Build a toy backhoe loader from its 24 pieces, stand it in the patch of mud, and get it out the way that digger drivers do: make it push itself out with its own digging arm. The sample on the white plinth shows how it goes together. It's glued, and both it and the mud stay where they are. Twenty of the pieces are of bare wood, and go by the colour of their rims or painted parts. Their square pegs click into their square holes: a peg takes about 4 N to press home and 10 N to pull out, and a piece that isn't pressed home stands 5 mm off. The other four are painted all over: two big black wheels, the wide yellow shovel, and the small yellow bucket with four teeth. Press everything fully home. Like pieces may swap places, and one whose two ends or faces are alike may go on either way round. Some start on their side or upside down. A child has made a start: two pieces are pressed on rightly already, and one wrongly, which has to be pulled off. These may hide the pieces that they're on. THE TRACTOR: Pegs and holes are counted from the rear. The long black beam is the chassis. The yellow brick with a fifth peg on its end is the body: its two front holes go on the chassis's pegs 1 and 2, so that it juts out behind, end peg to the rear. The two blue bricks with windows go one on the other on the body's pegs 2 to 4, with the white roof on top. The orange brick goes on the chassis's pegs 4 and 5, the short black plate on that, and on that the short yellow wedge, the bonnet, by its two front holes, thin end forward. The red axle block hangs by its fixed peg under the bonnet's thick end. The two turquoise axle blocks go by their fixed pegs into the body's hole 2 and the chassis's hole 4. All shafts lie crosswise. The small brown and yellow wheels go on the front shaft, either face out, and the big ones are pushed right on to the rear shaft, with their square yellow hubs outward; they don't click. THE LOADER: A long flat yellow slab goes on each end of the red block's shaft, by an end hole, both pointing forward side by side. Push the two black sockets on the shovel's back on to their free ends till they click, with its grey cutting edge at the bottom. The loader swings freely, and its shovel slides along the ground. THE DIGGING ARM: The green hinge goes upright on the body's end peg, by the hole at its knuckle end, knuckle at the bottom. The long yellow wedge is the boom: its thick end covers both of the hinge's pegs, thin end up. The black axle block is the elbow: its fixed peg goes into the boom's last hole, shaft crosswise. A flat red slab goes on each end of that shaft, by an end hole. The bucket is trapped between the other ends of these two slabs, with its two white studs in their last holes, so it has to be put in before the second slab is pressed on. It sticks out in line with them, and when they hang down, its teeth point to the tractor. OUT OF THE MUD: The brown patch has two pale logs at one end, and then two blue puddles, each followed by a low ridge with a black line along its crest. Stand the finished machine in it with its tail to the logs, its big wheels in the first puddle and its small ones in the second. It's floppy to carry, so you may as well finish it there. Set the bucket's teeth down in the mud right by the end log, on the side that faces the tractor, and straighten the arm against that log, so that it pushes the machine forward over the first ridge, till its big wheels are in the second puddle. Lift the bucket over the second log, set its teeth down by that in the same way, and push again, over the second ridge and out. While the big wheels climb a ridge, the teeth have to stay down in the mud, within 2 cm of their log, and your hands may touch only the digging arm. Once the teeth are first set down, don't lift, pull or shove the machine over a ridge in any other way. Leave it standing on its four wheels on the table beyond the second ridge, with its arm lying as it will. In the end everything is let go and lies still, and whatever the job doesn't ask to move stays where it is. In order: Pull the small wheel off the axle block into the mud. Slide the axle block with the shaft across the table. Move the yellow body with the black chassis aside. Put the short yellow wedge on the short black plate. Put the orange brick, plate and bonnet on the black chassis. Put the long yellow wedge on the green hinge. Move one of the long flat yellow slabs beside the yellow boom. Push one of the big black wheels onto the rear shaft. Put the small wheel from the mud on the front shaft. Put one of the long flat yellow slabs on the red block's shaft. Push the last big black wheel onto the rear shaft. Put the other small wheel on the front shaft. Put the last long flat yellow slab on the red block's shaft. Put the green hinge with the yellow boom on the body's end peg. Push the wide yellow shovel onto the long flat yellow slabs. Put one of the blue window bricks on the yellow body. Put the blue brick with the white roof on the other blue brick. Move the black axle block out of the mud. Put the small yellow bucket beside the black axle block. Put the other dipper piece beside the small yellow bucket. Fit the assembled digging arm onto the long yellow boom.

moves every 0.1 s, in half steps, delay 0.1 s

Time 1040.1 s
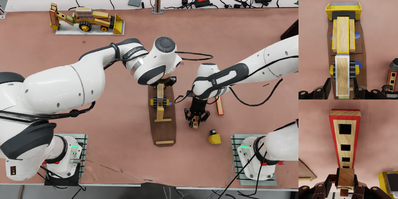C572 R557757291490571431599503488043e625611305 L510716334500600499600500498044e416607273

R504516500
R504518500
R504522500502502500490
R504524500
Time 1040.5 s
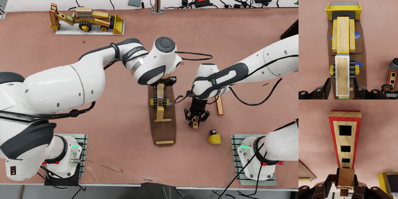C572 R557757291490571430599503488043e625612306 L510716334500600499600500498044e416607273

R506524500
R506522500
R506520500
R506520500
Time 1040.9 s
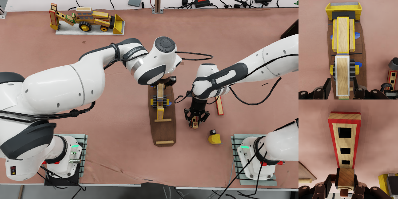C572 R557758291490571430599503488043e625612307 L510716334500600499600500498044e416607273

R506520500
R506520500
R504516500
R504512500
R502510498
R502506498500502500490
R502504498
R502504498
R502504498
R502504498
R502504498
R502504498
R502504498
R502504498
R502504498
R502504498
R502502500500502500514
R502500502500502500512
R502500502500502500512
R502500502500502500506
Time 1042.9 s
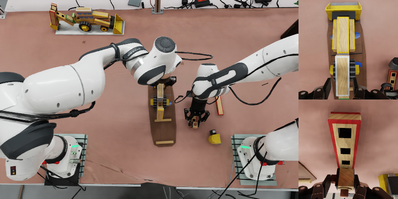C572 R557758292489571430599503488051e625612307 L510716334500600499600500498044e416607273

R500492506
R500482512
R502468526
R504452542
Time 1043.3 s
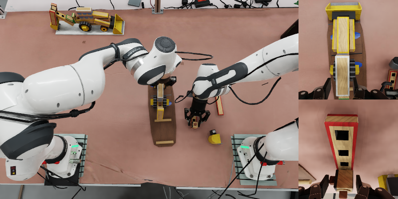C572 R557759292489571430599502487054e626613307 L510716334500600499600500498044e416607273

R507440550
R511434554
R524434536502492498500
R532438516502488498500
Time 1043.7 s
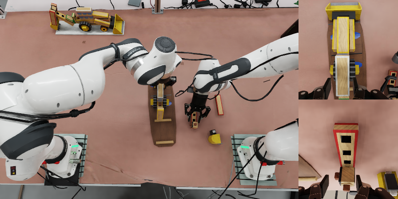C572 R557754298487570430599503485054e627611306 L510716334500600499600500498044e416607273

R552434497504480498500
R570426485504474498500
R588440477504468496490
R598458475506466494490
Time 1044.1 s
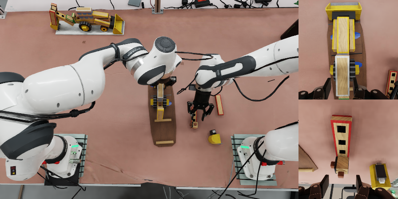C572 R562747297492569428600503492054e628608300 L510716334500600499600500498044e416607273

R596474475508468494491
R572482481506476496500
R562492487506480496500
R554498491504482496500
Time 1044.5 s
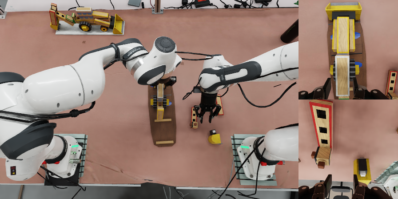C572 R571745294502570428600502504044e628604293 L510716334500600499600500498044e416607273

R550500493504482496500
R546500496504484498500
R536498500504488498500
R532498502504490498500
